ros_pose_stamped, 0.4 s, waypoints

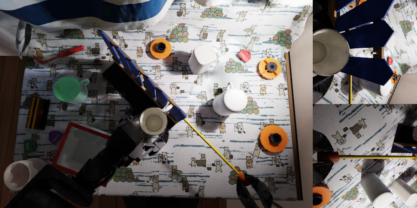R 24 -228 114, 59 13 -80, 66 -65 38, 20. L 191 37 136, 53 -53 -67, -70 -71 1, 80. Camera 157 24 691, 15 2 -99, 2 -100 -1
right_pose: {position: {x: 0.0242, y: -0.2280, z: 0.1140}, orientation: {x: 0.855, y: 0.410, z: 0.308, w: 0.075}}
right_gripper: {position: 0.0201}
left_pose: {position: {x: 0.1912, y: 0.0369, z: 0.1363}, orientation: {x: 0.844, y: -0.346, z: 0.377, w: 0.159}}
left_gripper: {position: 0.0804}

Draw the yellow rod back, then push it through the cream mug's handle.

right_pose: {position: {x: 0.0129, y: -0.2381, z: 0.1135}, orientation: {x: 0.851, y: 0.414, z: 0.311, w: 0.092}}
right_gripper: {position: 0.0155}
left_pose: {position: {x: 0.1913, y: 0.0370, z: 0.1366}, orientation: {x: 0.844, y: -0.346, z: 0.377, w: 0.159}}
left_gripper: {position: 0.0396}
